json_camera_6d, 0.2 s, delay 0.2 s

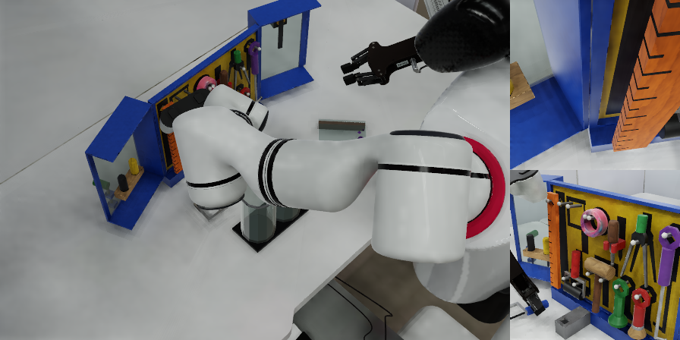R 176 -180 1246, -91 30 30, -6 -80 60, 22. L -93 27 1256, -22 32 92, 78 -50 36, 14. Camera 1050, 0 -60 -80
{"right": {"position": [0.176, -0.180, 1.246], "rotation": [-0.418, -0.526, -0.741, -0.063, -0.797, 0.601], "gripper": 0.022}, "left": {"position": [-0.093, 0.027, 1.256], "rotation": [-0.580, -0.802, 0.143, 0.784, -0.502, 0.365], "gripper": 0.014}}

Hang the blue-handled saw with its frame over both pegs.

{"right": {"position": [0.176, -0.180, 1.246], "rotation": [-0.417, -0.526, -0.741, -0.063, -0.797, 0.601], "gripper": 0.022}, "left": {"position": [-0.091, 0.007, 1.229], "rotation": [-0.825, -0.559, -0.083, 0.490, -0.780, 0.390], "gripper": 0.000}}
